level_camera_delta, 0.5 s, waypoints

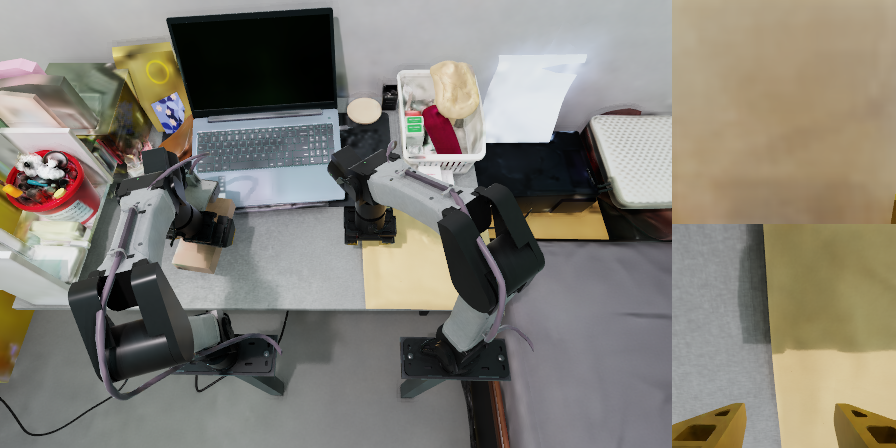R 51 791 370, 2 100 -1, 100 -2 -1, 43. L -292 765 374, 4 98 19, 99 -1 -16, 80. Camera 857, -2 89 46, 100 2 0

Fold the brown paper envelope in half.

R495523500499500499495 L500499501500500500490
